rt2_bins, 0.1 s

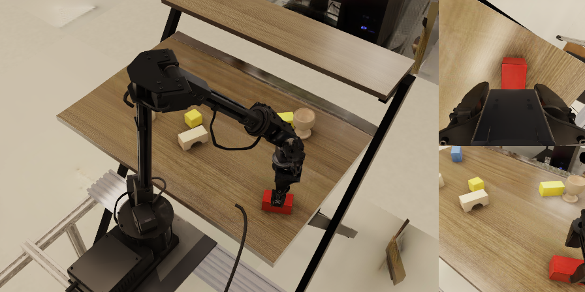R 223 -141 55, 0 -1 -100, -89 -46 1, 50. Camera -286 -401 824, 52 41 -75, 61 -79 -1

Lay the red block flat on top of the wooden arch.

0 128 128 122 128 128 128 0
